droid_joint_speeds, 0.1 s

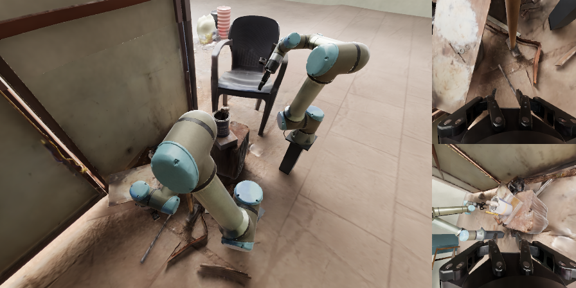R joints 48 -105 115 -61 -57 107, 345 -278 285, -2 76 -65, 32 -61 -72, 48. L joints 113 -65 134 -166 -95 -53, 368 621 -55, 13 -2 -99, -96 23 -13, 52. Camera -130 691 919, 44 -50 -75, -75 -66 0

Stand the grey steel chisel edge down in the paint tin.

[-0.68, 0.07, 0.08, 0.46, -0.01, -0.93, 0.44, 0.28, 0.78, -0.41, -0.17, -0.10, -0.42, 0.41]
